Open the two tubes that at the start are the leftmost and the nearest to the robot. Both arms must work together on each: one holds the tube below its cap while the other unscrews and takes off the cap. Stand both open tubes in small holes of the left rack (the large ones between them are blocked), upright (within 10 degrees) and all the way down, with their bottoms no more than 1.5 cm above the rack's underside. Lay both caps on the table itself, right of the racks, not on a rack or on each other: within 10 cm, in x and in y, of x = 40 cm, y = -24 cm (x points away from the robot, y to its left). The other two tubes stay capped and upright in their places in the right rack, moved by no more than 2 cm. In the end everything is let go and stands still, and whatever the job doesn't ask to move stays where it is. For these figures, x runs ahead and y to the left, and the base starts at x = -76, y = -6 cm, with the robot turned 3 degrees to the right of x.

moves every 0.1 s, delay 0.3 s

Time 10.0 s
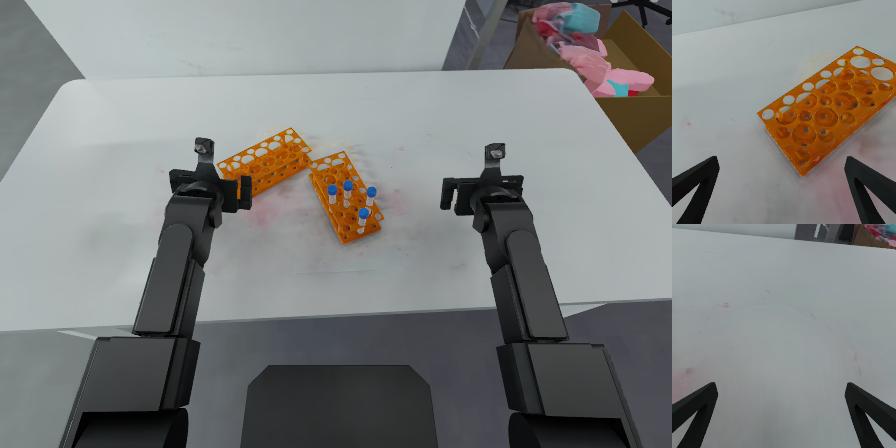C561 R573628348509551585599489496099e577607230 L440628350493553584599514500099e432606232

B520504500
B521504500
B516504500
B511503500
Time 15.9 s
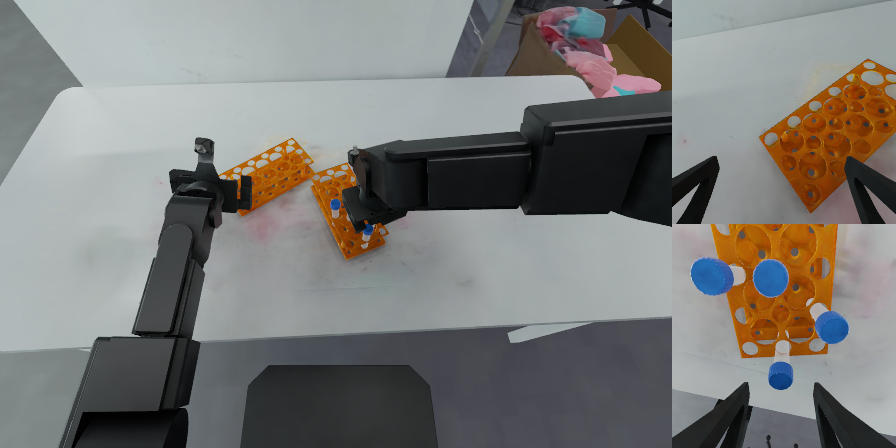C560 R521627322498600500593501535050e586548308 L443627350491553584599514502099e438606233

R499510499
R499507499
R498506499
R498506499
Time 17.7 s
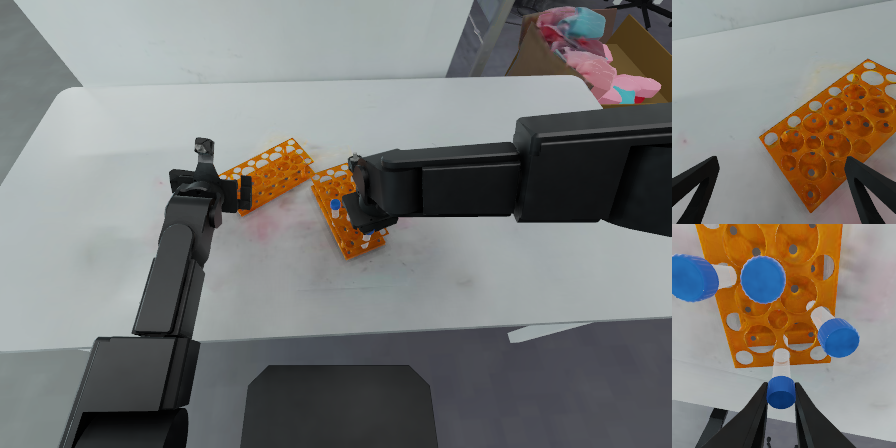C560 R521631322499600500594501535020e585550307 L443627350491553584599514502099e438606233

R500495501 L513493488503503498460
R499490502 L521490479505505498460
R499486503 L528490473505506497472
R498485503 L526490478505505497488
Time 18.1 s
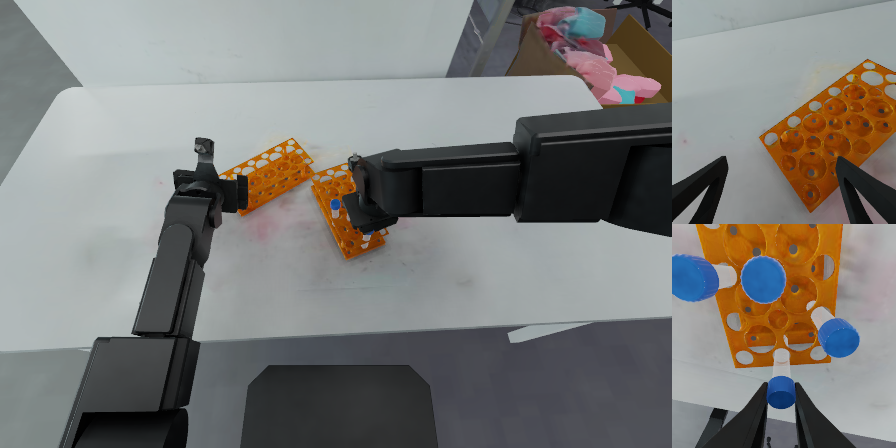C560 R521631322499600500594501535020e585550307 L443627350492552585599513502075e438606232

R497480504 L528487479506505496500
R497478503 L529486477506506496500
R498477502 L533487472506507496500
R499482501 L522492482503504497500
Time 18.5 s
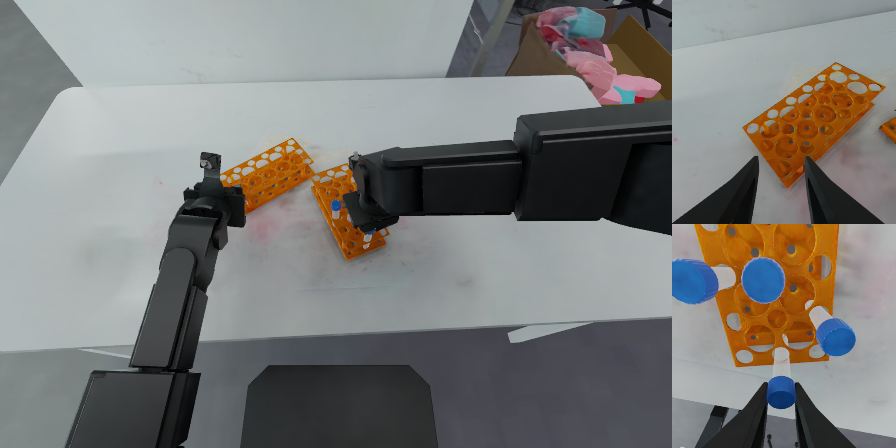C560 R522630322500600499594500534020e585550307 L451624342498547588599511496036e439607223

R499480502 L522490483504504497500
R501477501 L526487480506505497500
R500472503 L534488472505507496500
R501478504 L523494480503505497500
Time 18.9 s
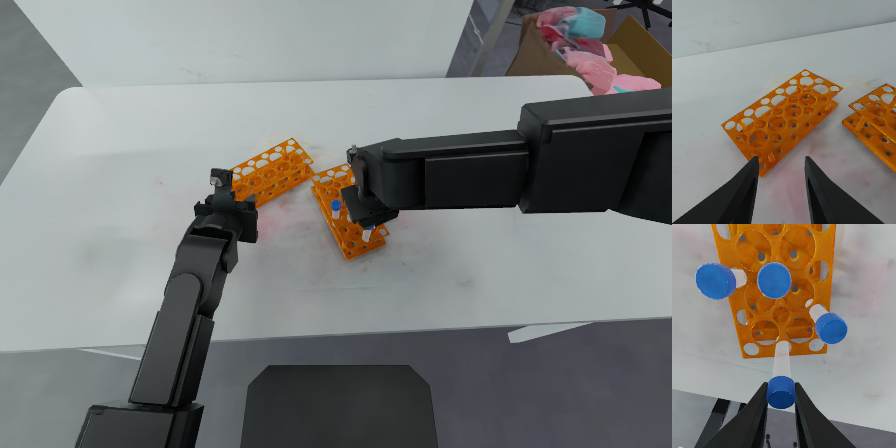C560 R521626321500600500594500535020e585547308 L460621335506541591599508490036e441607215

R502475503 L522491483504504497500
R503469502500502501490 L526489481506505497500
R502461505502502502490 L535490474505506496500
R500471506502501502490 L524495482502504497500
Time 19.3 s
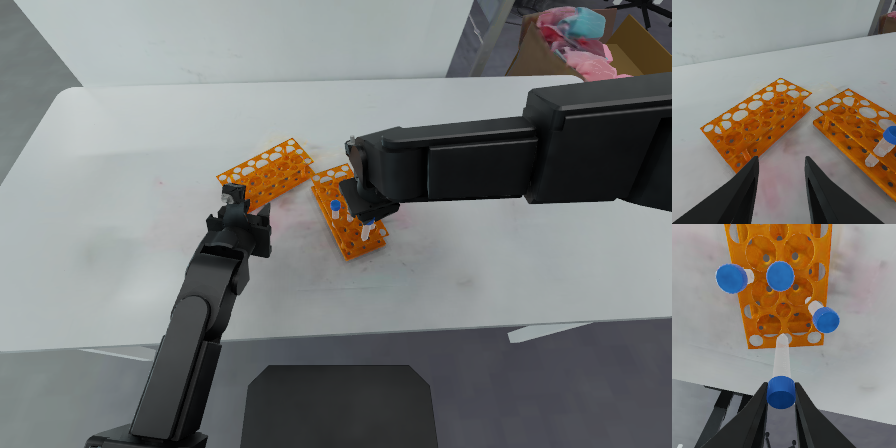C560 R520621321501600499593500536020e585543309 L469618328513535593598506484036e443606208

R502477505 L524493485504504497500
R503478505500502501490 L528491483506505497500
R503471510501503501490 L537494476504506496500
R502476509 L524496483502504497500
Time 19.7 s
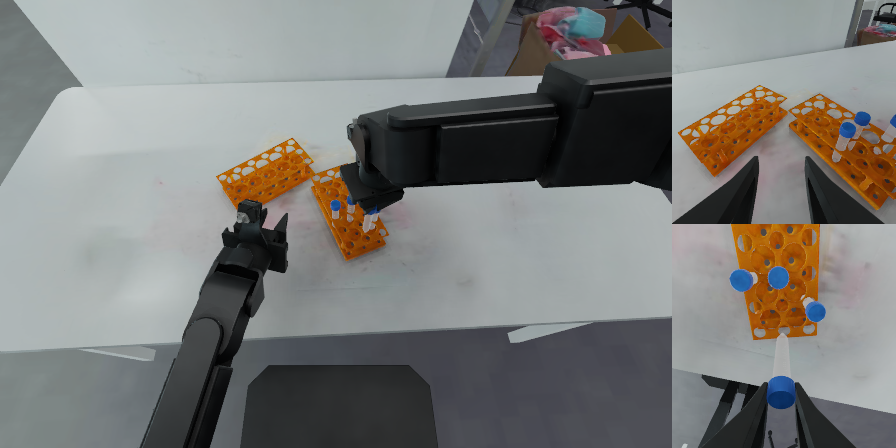C560 R520612322500600500594500534020e586538310 L478615321520528594597504478036e446606202

R502484510 L524494488504504497500
R503489509500502501490 L530492488506505497500
R503488513501503501490 L540496482504506495500
R503488518502504501490 L541497492504506495500
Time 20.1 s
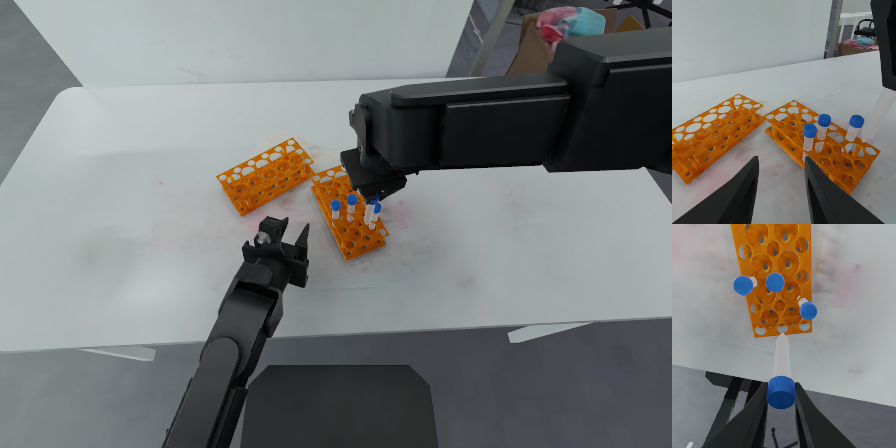C560 R520607324500600500595500532020e586535311 L488613316527521594596503472036e448605198

R503489519501504501490 L539500503504506496500e506505518
R503491517501504501490 L535501510504506497500e503506526
R502491514501503501490 L525498509504505499500
R501490509 L515501511502503499500
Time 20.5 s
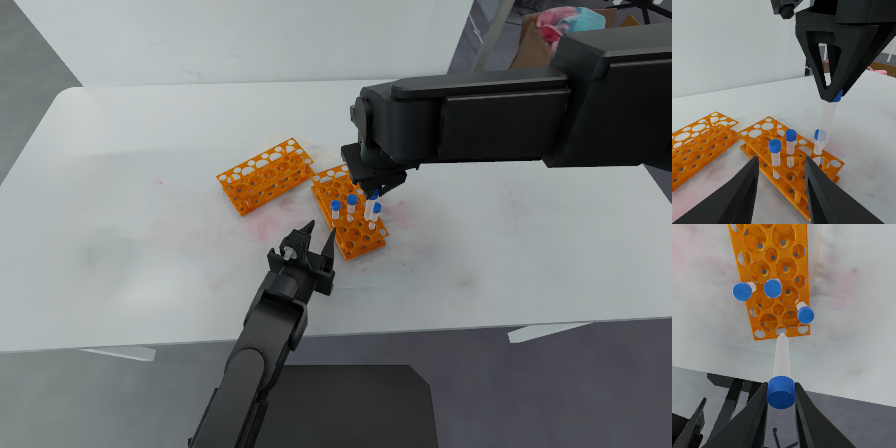C560 R520606326500600499595500530020e586534311 L503611313536511593593500464036e452606199

R501490507 L515502512502503498500
R500490506 L515498515503503498500
R500490506 L515498512502503498500e498503522
R500490506 L512500509501502498500e495502519
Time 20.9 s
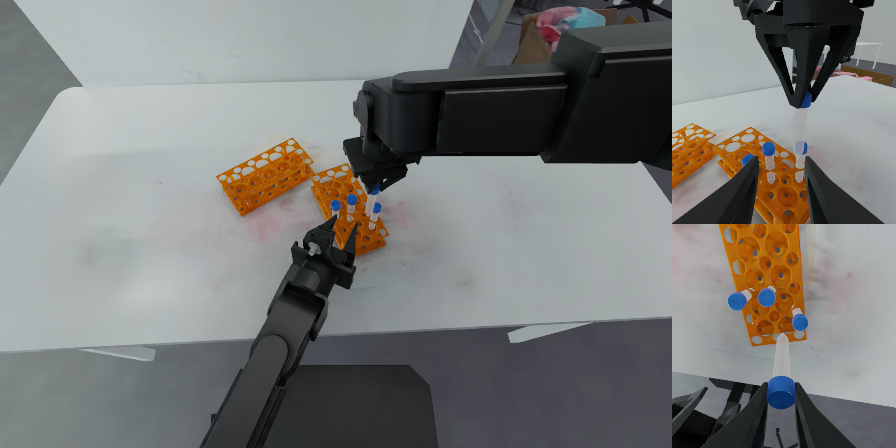C560 R521606328500600499596500529020e586534311 L509611316540506591592501460036e453607205

R501492505 L511500507502503500500
R501496502 L504502506
R501499500 L504502506501502501500
R501499501 L505500506
